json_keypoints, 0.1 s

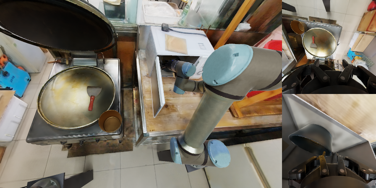R 670 -399 119, 79 5 -61, -26 93 -26, 40. L 380 457 419, 47 -2 -88, 1 100 -2, 88. Camera 76 6 763, 46 -21 -87, -22 -97 11
{"right": {"points": [574.3, -405.8, 192.2, 677.3, -427.3, 127.2, 661.8, -371.5, 111.7]}, "left": {"points": [323.4, 459.3, 525.0, 380.3, 510.9, 418.3, 379.4, 403.4, 420.0]}}

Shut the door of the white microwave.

{"right": {"points": [525.5, -402.8, 232.9, 628.7, -424.5, 168.1, 613.1, -368.5, 152.5]}}
